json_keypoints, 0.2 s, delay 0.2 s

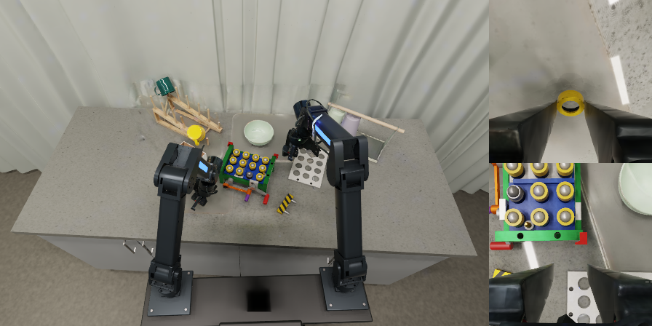R 479 -135 185, 12 31 -94, 94 -35 0, 36. L 360 198 35, 14 22 -96, -86 51 -1, 28. Camera -164 44 1059, 56 -2 -83, -3 -100 0
{"right": {"points": [464.4, -171.9, 298.5, 452.8, -125.2, 185.1, 504.9, -145.0, 185.3]}, "left": {"points": [343.1, 171.0, 150.6, 339.3, 210.2, 34.7, 380.9, 185.4, 35.1]}}

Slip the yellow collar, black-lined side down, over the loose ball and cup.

{"right": {"points": [464.3, -171.9, 298.3, 452.9, -125.4, 184.9, 504.6, -144.8, 185.2]}, "left": {"points": [356.1, 121.4, 224.9, 372.2, 148.2, 108.6, 385.2, 133.0, 108.6]}}
